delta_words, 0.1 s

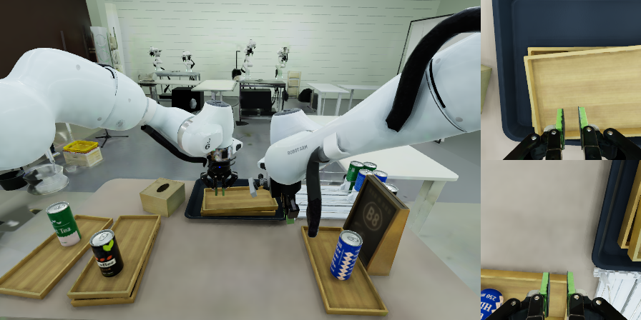R 167 475 552, 15 99 0, -7 1 100, 21. L -69 478 691, -3 99 16, 100 1 9, 22. Camera 558, 1 44 90, 100 -2 0

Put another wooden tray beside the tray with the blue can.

R left 26 down 2 away 58 tipnear 1 ccw 2 tipleft 5 close 1 L left 36 up 1 away 15 tipaway 2 ccw 1
